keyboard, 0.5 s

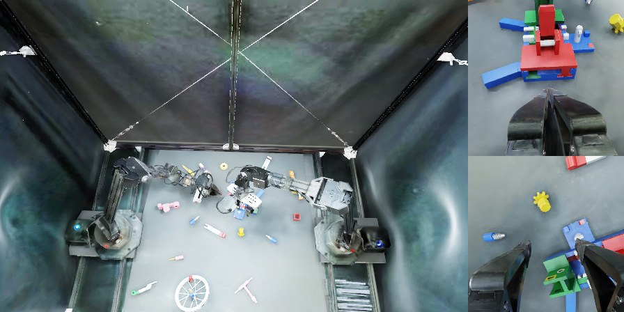R 70 1166 292, -3 88 -48, -72 31 63, 47. L -30 1254 393, 89 37 -27, -30 1 -96, 0. Camera 1269, 2 90 43, 100 -3 0

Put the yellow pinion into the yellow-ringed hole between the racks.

R> a7 f22 s16 k5 q12 j3
